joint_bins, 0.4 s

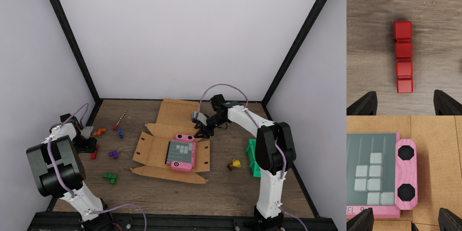R joints 18 117 94 -49 -35 -59, 404 -74 107, 7 62 -78, 99 -13 -2, 55. L joints 29 98 66 -47 7 26, 308 458 64, 23 1 -97, 6 -100 1, 49. Camera -130 48 804, 68 0 -73, 2 -100 1

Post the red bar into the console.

128 128 128 128 128 128 163 128 137 123 142 128 127 140
